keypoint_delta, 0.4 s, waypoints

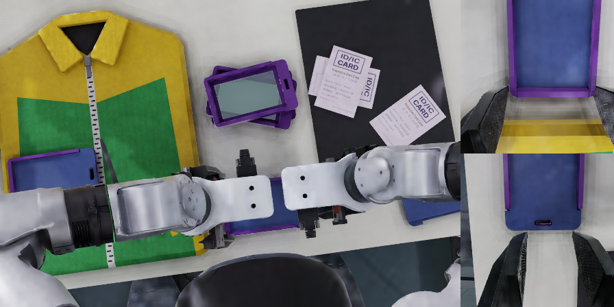R 106 959 95, -41 91 -4, -12 -1 99, 36. L -4 969 77, 34 94 4, 13 0 -99, 66. Camera 987, 0 99 15, 100 0 0

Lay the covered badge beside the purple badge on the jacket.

R504502499507501497506503497 L497469499499501514502501485
